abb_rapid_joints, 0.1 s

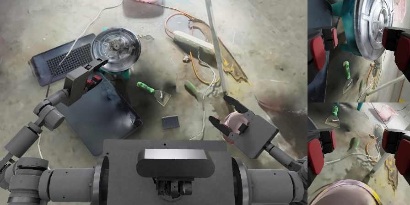R joints -39 41 -60 -93 99 -66 -62, 372 -290 206, 71 55 -44, 71 -54 46, 106. L joints -82 -52 118 -113 -20 36 -97, 597 338 186, 68 -38 -63, 49 -40 77, 106. Camera 3 46 1489, 30 0 -95, 1 -100 0
T_ROB_R: MoveAbsJ [-38.8,40.9,-59.7,-93.5,99.0,-66.1,-61.6], vmax, fine, tool0;
T_ROB_R: g_MoveTo 106.0;
T_ROB_L: MoveAbsJ [-81.6,-51.9,117.5,-113.2,-19.9,35.5,-97.0], vmax, fine, tool0;
T_ROB_L: g_MoveTo 106.0;

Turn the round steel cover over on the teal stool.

T_ROB_R: MoveAbsJ [-35.0,41.2,-60.5,-95.4,100.7,-61.8,-62.8], vmax, fine, tool0;
T_ROB_L: MoveAbsJ [-77.7,-52.8,115.7,-110.2,-20.7,27.0,-94.9], vmax, fine, tool0;
